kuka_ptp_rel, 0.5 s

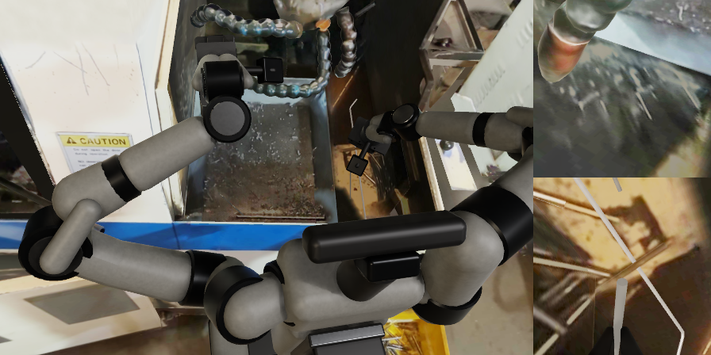R joints -79 54 -99 -99 -32 -1 -48, 425 -238 51, 25 -16 -95, 57 82 2, 3. L joints 50 126 126 -133 23 65 -91, 394 156 372, 54 1 -84, -84 1 -54, 89. Camera -136 182 965, 47 -13 -87, -14 -99 7

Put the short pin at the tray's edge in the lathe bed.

R: PTP_REL {A1 11.12, A2 -8.08, A3 4.61, A4 11.44, A5 -9.32, A6 -4.87, A7 1.85}
R: GRIP(0.0)
